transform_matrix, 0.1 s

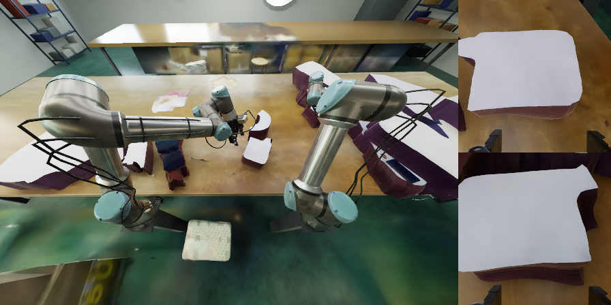R 733 -674 118, 9 -42 -90, -97 -23 0, 88. L 393 -77 171, -16 -34 -93, -91 43 0, 88. Camera -118 -18 777, 57 1 -82, 0 -100 -1
right matrix: 0.205 -0.974 0.094 0.733 -0.877 -0.225 -0.425 -0.674 0.435 0.005 -0.900 0.118; gripper: 0.088
left matrix: -0.394 -0.905 -0.160 0.393 -0.839 0.425 -0.340 -0.077 0.376 0.000 -0.927 0.171; gripper: 0.088

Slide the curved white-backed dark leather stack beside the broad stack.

right matrix: 0.204 -0.974 0.096 0.733 -0.886 -0.225 -0.406 -0.673 0.417 -0.002 -0.909 0.136
